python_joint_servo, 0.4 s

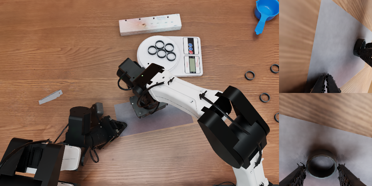R joints 46 119 83 -52 -1 20, 276 23 17, -1 1 -100, 42 -91 -1, 31. L joints -10 90 8 32 37 -52, 222 108 12, 39 -68 -62, 29 -55 79, 0. Camera 21 46 901, 33 1 -94, -2 -100 -1
right.servo_j([0.801, 2.085, 1.446, -0.906, -0.015, 0.342])
right.gripper.move(0.031)
left.servo_j([-0.170, 1.575, 0.132, 0.554, 0.643, -0.913])
left.gripper.move(0.000)

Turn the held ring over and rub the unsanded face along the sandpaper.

right.servo_j([0.669, 2.005, 1.320, -0.894, 0.041, 0.212])
right.gripper.move(0.000)
left.servo_j([-0.173, 1.583, 0.098, 0.511, 0.558, -0.908])
